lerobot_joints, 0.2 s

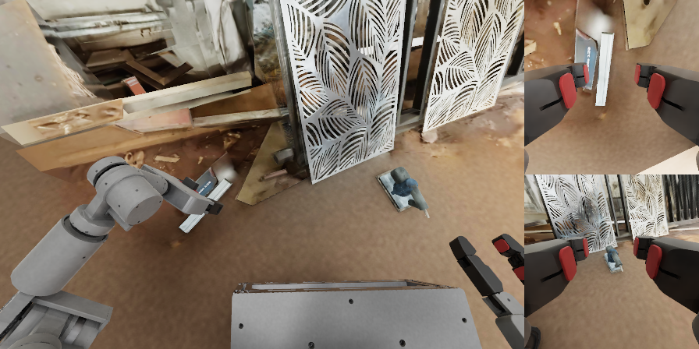R joints 20 -107 93 113 -35 30 -158, 278 -434 318, 93 2 -38, 2 -100 0, 106. L joints -112 -58 129 -106 -39 91 -9, 459 394 151, 14 -13 -98, -59 -81 3, 106. Camera 261 199 941, 35 -2 -94, -2 -100 2
{"right_j1.pos": 19.6, "right_j2.pos": -107.4, "right_j3.pos": 93.4, "right_j4.pos": 112.6, "right_j5.pos": -35.4, "right_j6.pos": 29.8, "right_j7.pos": -158.4, "right_grip.pos": 100, "left_j1.pos": -112.0, "left_j2.pos": -58.1, "left_j3.pos": 128.6, "left_j4.pos": -106.3, "left_j5.pos": -39.3, "left_j6.pos": 91.0, "left_j7.pos": -9.5, "left_grip.pos": 100}

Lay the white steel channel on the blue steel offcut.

{"right_j1.pos": 19.6, "right_j2.pos": -107.4, "right_j3.pos": 93.4, "right_j4.pos": 112.6, "right_j5.pos": -35.4, "right_j6.pos": 29.8, "right_j7.pos": -158.4, "right_grip.pos": 100, "left_j1.pos": -108.4, "left_j2.pos": -56.5, "left_j3.pos": 128.5, "left_j4.pos": -106.5, "left_j5.pos": -37.6, "left_j6.pos": 86.7, "left_j7.pos": -4.5, "left_grip.pos": 100}
